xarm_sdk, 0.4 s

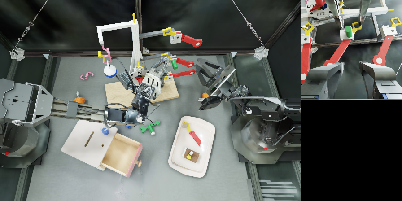R 208 -208 234, 68 73 7, 2 -11 99, 29. L 204 -92 243, 91 -41 0, 2 5 -100, 40. Camera -196 -27 821, 42 -2 -91, -2 -100 1
right.set_servo_cartesian([207.9, -208.3, 233.7, 86.2, -5.2, 137.2])
right.set_gripper_position(383)
left.set_servo_cartesian([203.9, -92.5, 242.8, -90.0, 3.2, -114.1])
left.set_gripper_position(532)

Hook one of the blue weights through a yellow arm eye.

right.set_servo_cartesian([206.5, -209.0, 230.5, 86.8, -4.9, 137.4])
right.set_gripper_position(387)
left.set_servo_cartesian([143.4, -60.1, 193.1, -113.3, 28.5, -119.5])
left.set_gripper_position(554)
